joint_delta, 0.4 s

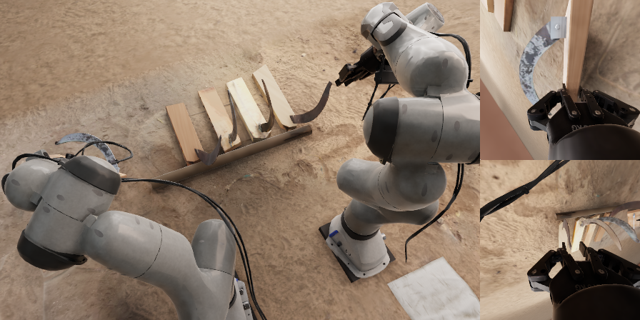R joints -54 -25 18 -144 40 117 -50, 407 -409 303, 32 34 -88, 4 93 38, 38. L joints 58 37 -28 -112 -42 155 26, 612 542 75, 52 -30 -80, -59 55 -59, 29. Camera -182 255 1132, 47 -22 -86, -42 -91 0

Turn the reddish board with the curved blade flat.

R500500500500500500500499 L600543441507437459615520
